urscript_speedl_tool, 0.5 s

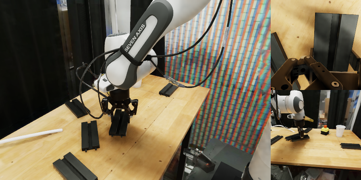R -60 465 605, 0 100 1, 100 0 -7, 64. Camera 508, 0 47 88, 100 0 0

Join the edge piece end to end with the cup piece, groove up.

speedl(in_tool([0.047, 0.035, -0.010, 0.00, 0.00, 0.13]), a=5)
rq_move(127)
